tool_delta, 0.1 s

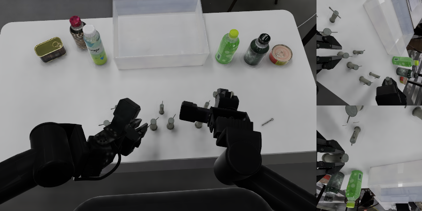R 203 751 339, 10 67 73, 13 -74 66, 20. L -52 725 229, 43 72 55, 80 -2 -60, 16. Camera 846, 0 93 38, 100 0 0

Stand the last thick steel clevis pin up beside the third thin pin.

R499495491492501529480 L500500500500500500501
